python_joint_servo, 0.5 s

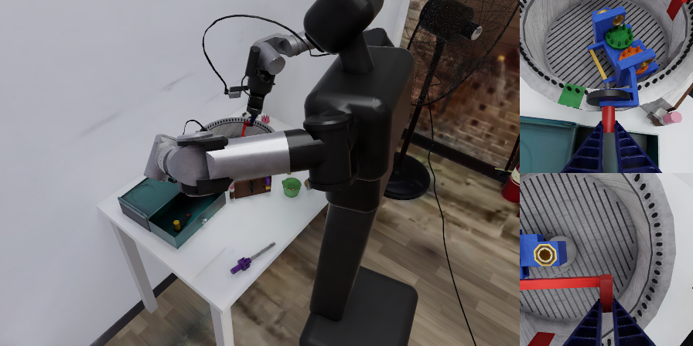R joints -64 -66 59 -107 -70 73 -54, 408 -211 145, 25 9 -96, 37 -93 0, 13. L joints -81 56 -97 -71 -28 -44 4, 429 74 128, -2 -70 -71, -100 4 0, 14. Camera -151 858 1044, 31 -65 -70, -90 -44 1
right.servo_j([-1.108, -1.143, 1.036, -1.875, -1.228, 1.277, -0.941])
right.gripper.move(0.013)
left.servo_j([-1.413, 0.969, -1.693, -1.246, -0.481, -0.768, 0.069])
left.gripper.move(0.014)

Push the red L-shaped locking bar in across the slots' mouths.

right.servo_j([-1.033, -1.085, 1.028, -1.822, -1.149, 1.249, -0.958])
right.gripper.move(0.000)
left.gripper.move(0.000)
